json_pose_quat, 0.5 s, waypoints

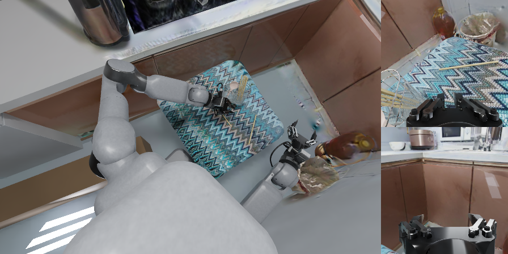R 657 -198 274, 95 14 -27, 15 -99 0, 88. L 541 103 115, 51 -50 -70, -84 -47 -27, 16. Camera 100 9 1148, 19 19 -96, 71 -71 0
{"right": {"position": [0.657, -0.198, 0.274], "rotation": [0.045, -0.794, -0.060, -0.603], "gripper": 0.088}, "left": {"position": [0.541, 0.103, 0.115], "rotation": [0.074, 0.770, -0.507, 0.381], "gripper": 0.016}}

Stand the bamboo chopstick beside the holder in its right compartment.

{"left": {"position": [0.513, 0.081, 0.062], "rotation": [0.078, 0.688, -0.700, 0.173], "gripper": 0.017}}
